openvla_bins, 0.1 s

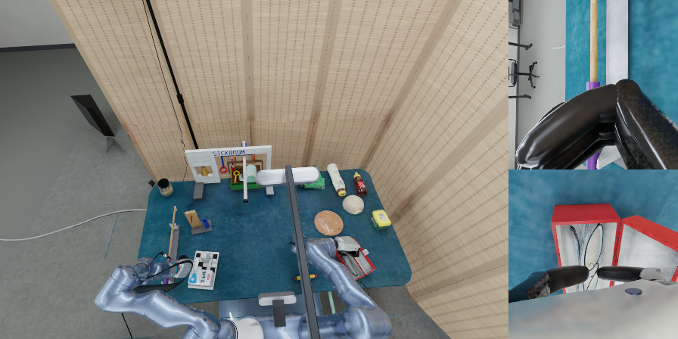R 456 416 1175, 24 71 67, 91 -40 10, 8, tips -4 100 108, -22 106 140, -25 79 89, -39 79 74, -58 82 68. L -388 452 1147, -73 17 66, 66 40 63, 56, tips 6 87 131, 23 133 146, 24 77 86, 39 75 74, 56 75 66. Camera 1249, -3 -62 -79

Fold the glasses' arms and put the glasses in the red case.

130 119 119 129 122 125 57 128 127 130 128 130 129 128 128 128 128 128 128 128 128 128 128 128 128 128 128 128 135 128 128 128 128 128 128 128 128 128 128 128 128 128 128 128
